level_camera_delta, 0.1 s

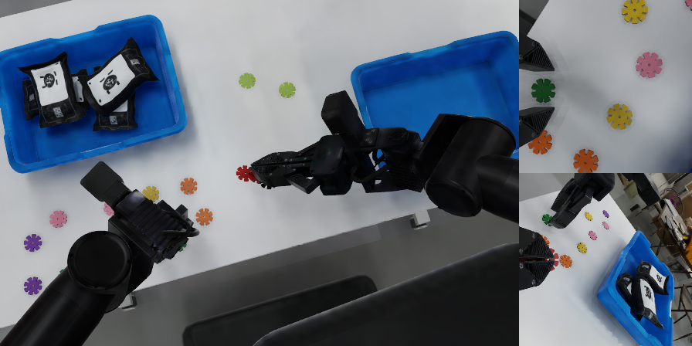R 1 894 208, -85 53 5, 30 40 87, 2. L -156 985 101, -1 100 0, 65 0 76, 43. Camera 1008, 0 97 22, 100 0 0

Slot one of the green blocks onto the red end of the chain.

R503500507485501506498 L500500500500500500501
